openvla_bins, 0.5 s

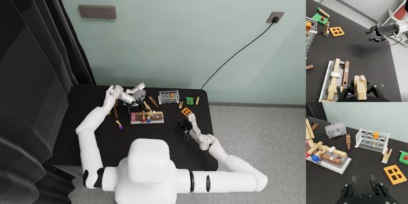R 204 134 1302, -43 -46 77, 88 -39 26, 32. L -36 51 1297, 82 44 36, 12 48 -87, 23. Camera 1309, 3 -53 -85

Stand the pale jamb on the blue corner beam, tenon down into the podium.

128 128 128 128 128 128 120 127 131 143 178 97 173 0
